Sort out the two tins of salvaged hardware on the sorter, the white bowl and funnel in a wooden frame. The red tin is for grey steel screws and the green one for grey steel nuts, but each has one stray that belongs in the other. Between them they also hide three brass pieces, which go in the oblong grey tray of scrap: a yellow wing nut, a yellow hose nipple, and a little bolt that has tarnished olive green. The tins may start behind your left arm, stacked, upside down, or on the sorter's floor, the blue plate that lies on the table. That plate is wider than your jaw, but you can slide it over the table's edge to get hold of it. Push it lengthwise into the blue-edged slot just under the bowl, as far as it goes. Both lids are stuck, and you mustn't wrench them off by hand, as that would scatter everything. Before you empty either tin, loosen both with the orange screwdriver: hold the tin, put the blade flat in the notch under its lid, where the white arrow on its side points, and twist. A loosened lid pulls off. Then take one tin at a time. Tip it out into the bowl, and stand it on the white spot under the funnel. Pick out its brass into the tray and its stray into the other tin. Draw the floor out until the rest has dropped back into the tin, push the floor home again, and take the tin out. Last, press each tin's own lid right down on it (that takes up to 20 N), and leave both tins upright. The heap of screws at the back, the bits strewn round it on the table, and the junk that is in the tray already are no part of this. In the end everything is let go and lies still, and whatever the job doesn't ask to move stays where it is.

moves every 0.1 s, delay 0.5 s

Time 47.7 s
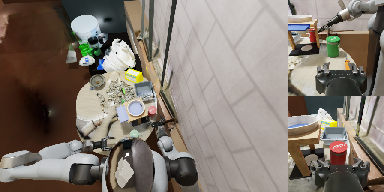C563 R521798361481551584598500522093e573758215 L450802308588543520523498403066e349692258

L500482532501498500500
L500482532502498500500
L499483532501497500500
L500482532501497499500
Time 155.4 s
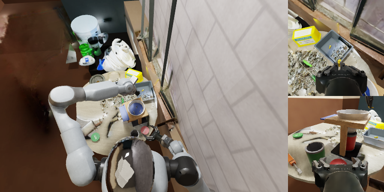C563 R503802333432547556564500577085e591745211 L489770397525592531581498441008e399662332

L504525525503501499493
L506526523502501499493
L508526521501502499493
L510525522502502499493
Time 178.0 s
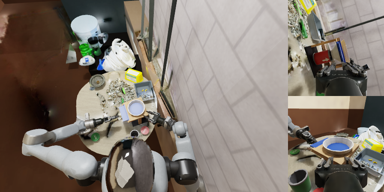C563 R501775356423539551555499583037e577764232 L453782353595506530514404474022e356703287

R500507498 L504507501516503508540
R501507498 L508507502516503508540
R501507498 L510507503515503508535
R500507498 L513506503515503508523
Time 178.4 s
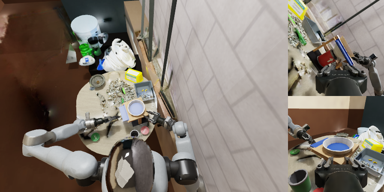C563 R501775356423539551555499583037e577764232 L453786353595511528523414455022e356703286

R500507498 L513507503515503508511
R501507498 L514508502515504507500
R501507498 L515508503515504508500e502506502
R500507498 L516509504515503508500e502507501
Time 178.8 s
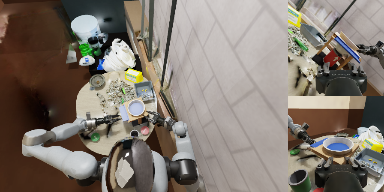C563 R501775356423539551555499583037e577764232 L453790353594518528532431436064e355703286

R500507498 L517507505516503507500
R501507498 L517508503514503507500
R501507498 L515506503511502506500
R500507498 L513505502509502504500
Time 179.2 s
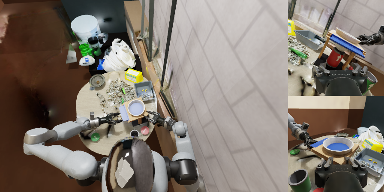C563 R501775356423539551555499583037e577764232 L458795356593526528537455419087e356703288

R500507498 L508502500505502502500
R501507498 L506502500504501502500
R501507498 L506503501505501503500e500506498
R500507498 L508503500505501502500e501507498
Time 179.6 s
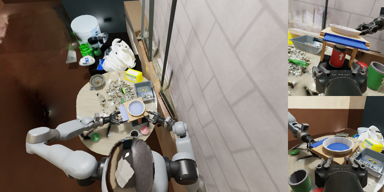C563 R501775356423539551555499583037e577764232 L464799358590531530538479410087e357705290

R500507498 L508503501505501502500
R501507498 L508504500505502503500
R501507498 L507502500504501502500
R500507498 L504500500
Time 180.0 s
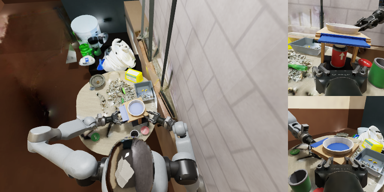C563 R501775356423539551555499583037e577764232 L466800360589533531537488408087e358706291

R500507498 L502500499
R501507498 L502500498
R501507498 L502500499
R500507498 L502500499
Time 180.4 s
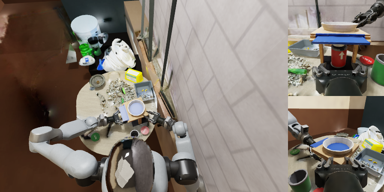C563 R501775356423539551555499583037e577764232 L469802360588535532535498406087e359708291

R500507498 L501500499
R501507498
R501507498
R500507498
R500507498
R501507498
R501507498
R500507498
R500507498 L515503503
R501507498 L528505507
R501507498 L520504504
R500507498 L514504506
R500507498 L516506508
R501507498 L520504507e509513507
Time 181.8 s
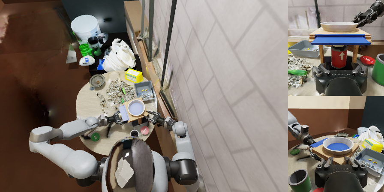C563 R501775356423539551555499583037e577764232 L471802361588535533535499406087e359708292

R501507498 L509503506e504509501
R500507498 L506504505
R500507498 L507504505
R501507498 L509502505
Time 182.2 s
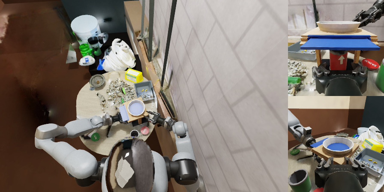C563 R501775356423539551555499583037e577764232 L480803363588534532535499406087e363712297

R501507498 L506503505
R500507498 L505503505
R500507498 L505502504
R501507498 L503502503
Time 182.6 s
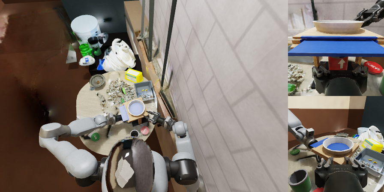C563 R501775356423539551555499583037e577764232 L485804365588534532535498406087e365715299

R501507498 L503502503
R500507498 L503502504
R500507498 L502502503500500500460
R501507498 L499502503500500500460
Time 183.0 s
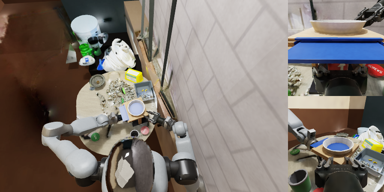C563 R501775356423539551555499583037e577764232 L489805366588534532534498406087e367717301

R501507498 L498501502500499500460
R500507498 L499502501500499501460
R500507498 L499502501500500501460
R501507498 L499501501500500500460
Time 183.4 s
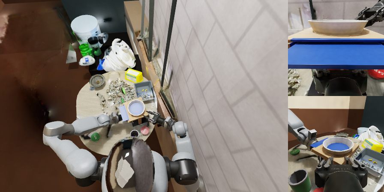C563 R501775356423539551555499583037e577764232 L490805366588534532534498406082e368717302

R501507498 L498501501
R500507498 L498501501
R500507498 L498501501
R501507498 L498501501
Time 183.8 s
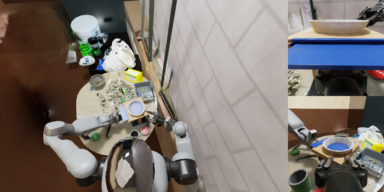C563 R501775356423539551555499583037e577764232 L491805367588534532535498406071e369718302

R501507498 L499501501
R500507498 L499501501
R500507498 L498501501
R501507498 L498501501
R501507498 L499501501
R500507498
R500507498 L498501501
R501507498 L498501501
R501507498 L499501501
R500507498 L495499500
R500507498 L491496498
R501507498 L480496495
R501507498 L473496491
R500507498 L468498490
R500507498 L469499489
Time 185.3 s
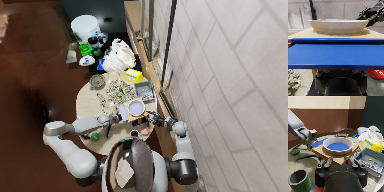C563 R501775356423539551555499583037e577764232 L490805367589534532535498406071e368717302

R501507498 L469499489
R501507498 L469498490e486494477
R500507498 L469496492e487494477
R500507498 L469493495
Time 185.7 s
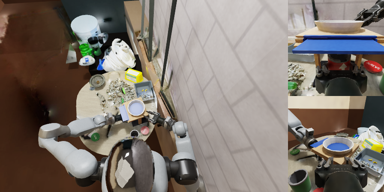C563 R501775356423539551555499583037e577764232 L483804365588534532535498406071e365715298

R501507498 L468491499
R501507498 L467491501
R500507498 L466490503
R500507498 L466490504
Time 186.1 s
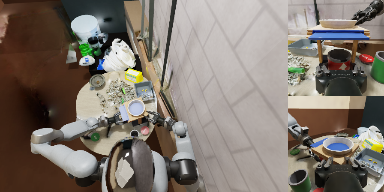C563 R501775356423539551555499583037e577764232 L470804359588534532534498406071e359711290

R501507498 L466492505501498501490e493494482
R501507498 L466494507501497501490e494495482
R500507498 L466497507501496500490
R500507498 L465498508501495500490
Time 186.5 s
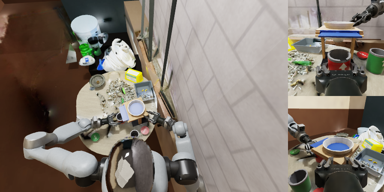C563 R501775356423539551555499583037e577764232 L456801356589534531534497406071e355706282

R501507498 L464500508500495501490
R501507498 L465501509500494501490
R500507498 L465501511501494500490
R500507498 L465502510500494500490
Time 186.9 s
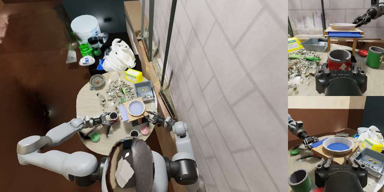C563 R501775356423539551555499583037e577764232 L442798357588534534536498407071e352703276

R501507498 L463503510500493501490
R501507498 L464502509501494501490e498501490
R500507498 L464502509500494501490e499503490
R500507498 L463501511500493501490
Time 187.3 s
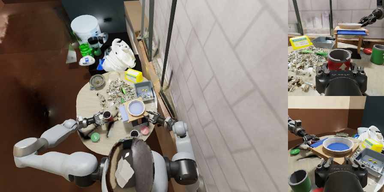C563 R501775356423539551555499583037e577764232 L429798359585534540543498410071e351701273

R501507498 L463501511501494501490
R501507498 L464502510501494501490
R500507498 L466502510500494501490
R500507498 L472501508500495500490
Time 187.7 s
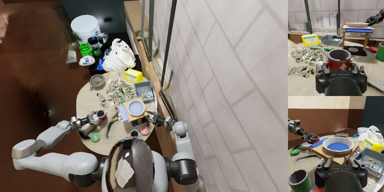C563 R501775356423539551555499583037e577764232 L417799362582534546550498413071e351701271

R501507498 L478501506501496500490
R501507498 L486507504
R500507498 L491510504500499500490
R500507498 L493509503e502512497
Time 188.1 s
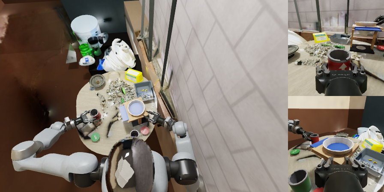C563 R501775356423539551555499583037e577764232 L401800365577534554558498419071e351702270

R501507498 L494507502e501510495
R501507498 L496507502
R500507498 L499507502
R500507498 L499506502
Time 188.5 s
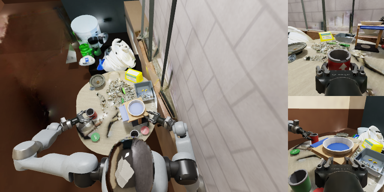C563 R501775356423539551555499583037e577764232 L394802367575534557561498421071e351703270

R501507498 L499506502
R501507498 L498505501
R500507498 L499503501e500505495
R500507498 Le500503494
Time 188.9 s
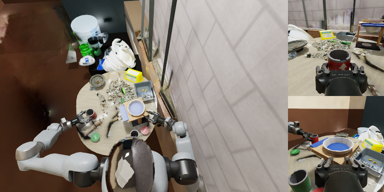C563 R501775356423539551555499583037e577764232 L392805367574534557562498421071e352707270

R501507498 L499499502
R501507498
R500507498
R500507498
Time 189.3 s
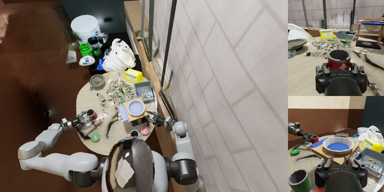C563 R501775356423539551555499583037e577764232 L392807367574534557562498421071e353709271

R501507498
R501507498
R500507498
R500507498
R501507498
R501507498
R500507498
R500507498 L500500500500499500522
R501507498 L500500500500499500522
R501507498 L501500499500500500518
R500507498 L500500498500500500505
R500507498
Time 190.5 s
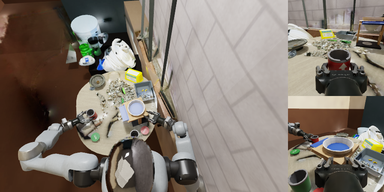C563 R501775356423539551555499583037e577764232 L392808368574534558562498421071e353710270

R501507498
R501507498
R500507498 L491494492
R500507498 L480489484
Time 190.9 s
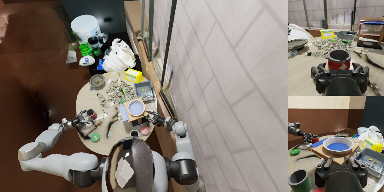C563 R501775356423539551555499583037e577764232 L392808368574534558563498422091e353710270

R501507498 L477485481
R501507498 L482483482
R500507498 L502471483500502500500
R500507498 L519462484
R501507498 L530459485500503499500
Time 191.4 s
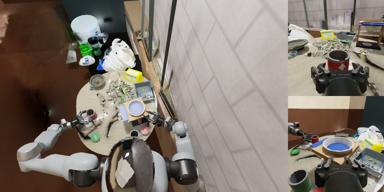C563 R501775356423539551555499583037e577764232 L391806367574533558563498422091e352709269

R501507498 L535462484500504499500
R500507498 L535471485500503499500
R500507498 L534480485500503499500
R501507498 L535493483499503499500
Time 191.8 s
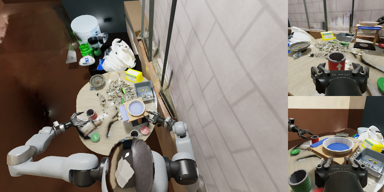C563 R501775356423539551555499583037e577764232 L384798359573535558563499422091e350700264

R501507498 L533502483499503499500
R500507498 L532507482499503499500
R500507498 L531508483
R501507498 L532508483500503499500
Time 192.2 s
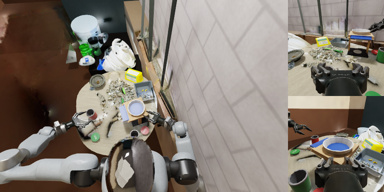C563 R501775356423539551555499583037e577764232 L396782353575535556560500420091e348684257

R501507498 L533508482499503499500
R500507498 L532507484500502499500
R500507498 L533508482499503499500
R501507498 L533508483499503499500
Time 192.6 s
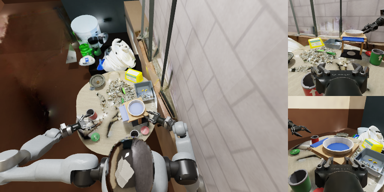C563 R501775356423539551555499583037e577764232 L409783348577535553557500418091e348681256

R501507498 L532508484499503499500
R500507498 L532508482
R500507498 L531508483500502499500
R501507498 L532509482500503499500
